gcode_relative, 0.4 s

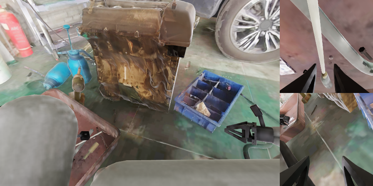R 363 -311 218, 45 77 -45, 54 -64 -55, 49. L 363 442 41, -4 27 -96, -91 -41 -8, 26. Base. Camera 62 57 745, 71 1 -71, 0 -100 -2

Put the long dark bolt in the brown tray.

T1 G91 G1 X0.0 Y0.0 Z0.0 A0.0 B0.0 C0.0 S50.2
T2 G91 G1 X2.0 Y-3.4 Z10.6 A-0.2 B-0.6 C-0.4 S26.8
